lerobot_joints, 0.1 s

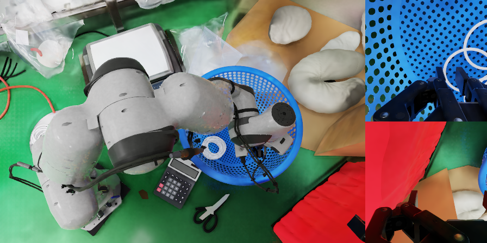R joints -3 -62 -8 -161 -2 125 -9, 343 -357 381, 43 2 -90, -2 100 2, 89. L joints -25 29 -12 -119 10 147 5, 469 -50 41, 0 0 -100, 76 64 0, 24. Camera 124 23 1033, 25 19 -95, 60 -80 0
{"right_j1.pos": -3.0, "right_j2.pos": -61.9, "right_j3.pos": -8.0, "right_j4.pos": -161.5, "right_j5.pos": -2.5, "right_j6.pos": 125.2, "right_j7.pos": -9.3, "right_grip.pos": 100, "left_j1.pos": -25.0, "left_j2.pos": 28.8, "left_j3.pos": -12.0, "left_j4.pos": -118.6, "left_j5.pos": 10.5, "left_j6.pos": 146.6, "left_j7.pos": 4.5, "left_grip.pos": 27}

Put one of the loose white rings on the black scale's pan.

{"right_j1.pos": -3.0, "right_j2.pos": -61.9, "right_j3.pos": -8.0, "right_j4.pos": -161.5, "right_j5.pos": -2.5, "right_j6.pos": 125.2, "right_j7.pos": -9.3, "right_grip.pos": 100, "left_j1.pos": -25.3, "left_j2.pos": 30.6, "left_j3.pos": -11.6, "left_j4.pos": -118.0, "left_j5.pos": 10.9, "left_j6.pos": 148.0, "left_j7.pos": 4.2, "left_grip.pos": 27}
